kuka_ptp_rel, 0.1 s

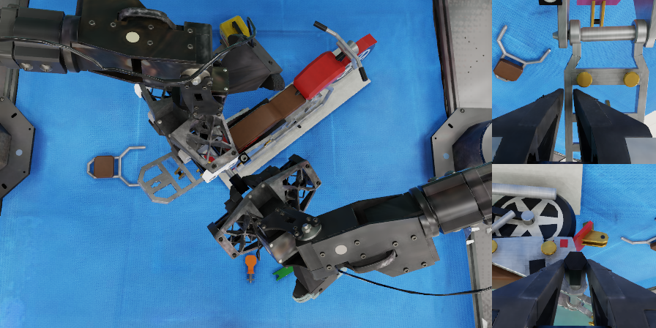R joints 21 16 5 -31 63 -96, -75 -10 145, 37 31 -87, -65 76 -1, 15. L joints 2 14 -4 -10 91 -37, -21 80 178, -17 19 -97, -77 -64 1, 6. Camera -141 5 675, 19 -3 -98, 1 -100 4

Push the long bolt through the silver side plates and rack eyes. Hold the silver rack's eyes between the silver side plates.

R: PTP_REL {A1 -0.28, A2 0.08, A3 -0.15, A4 0.03, A5 -0.07, A6 -0.28}
R: GRIP(0.0)
L: GRIP(0.0)
